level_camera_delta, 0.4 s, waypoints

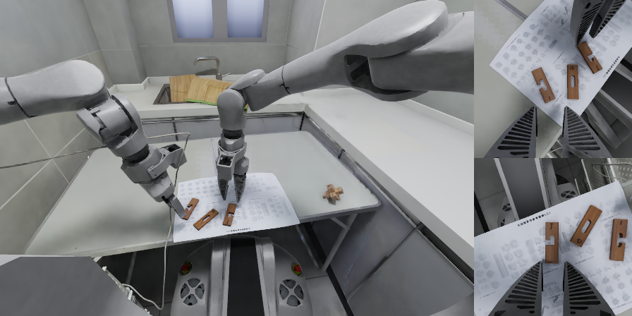R -14 507 461, -2 100 -7, -98 0 21, 39. L -184 481 386, 14 98 16, 75 0 -67, 49. Base. Camera 554, 0 59 81, 100 -1 0

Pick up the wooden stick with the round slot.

R503520493500500500501 L500500500500500500499 B500500500
